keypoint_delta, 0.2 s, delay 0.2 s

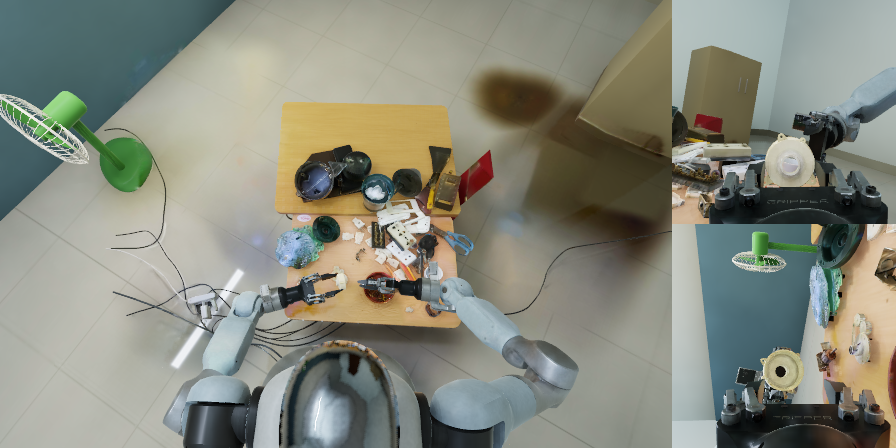R 78 1238 272, -98 14 12, 14 99 3, 63. L 4 1236 275, 97 -5 25, 24 -18 -96, 51. Camera 1354, 0 93 36, 100 0 0

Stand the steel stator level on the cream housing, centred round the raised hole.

R572461480503612475563575507 L508466481483610520472608494
